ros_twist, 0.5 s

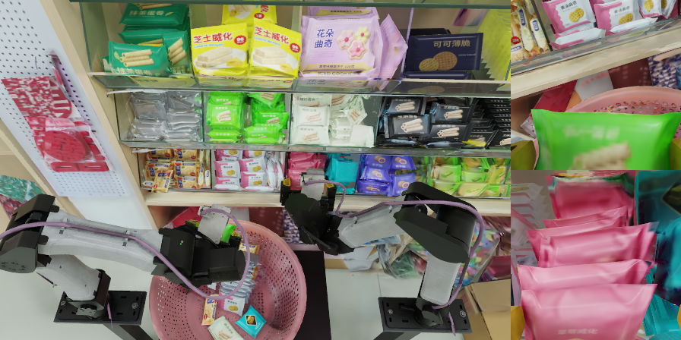R 310 -116 114, 97 -2 -24, -2 -100 1, 89. L 135 112 162, 80 -15 -58, -25 -96 -10, 75. Camera -263 14 954, 59 1 -81, 2 -100 0

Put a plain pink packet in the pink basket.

right_twist: {linear: {x: 0.006, y: -0.001, z: -0.004}, angular: {x: 0.01, y: 0.00, z: -0.01}}
right_gripper: {position: 0.084}
left_twist: {linear: {x: -0.176, y: 0.026, z: -0.243}, angular: {x: 0.10, y: 0.37, z: -0.32}}
left_gripper: {position: 0.072}
